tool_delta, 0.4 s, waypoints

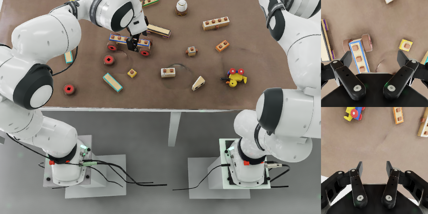R 456 930 709, 0 100 4, -35 -4 94, 55. L -88 1030 704, 12 99 -3, -41 2 -91, 87. Camera 1153, 0 93 36, 100 0 0

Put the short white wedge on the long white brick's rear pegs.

R494503503505502503501 L568509518502488515501
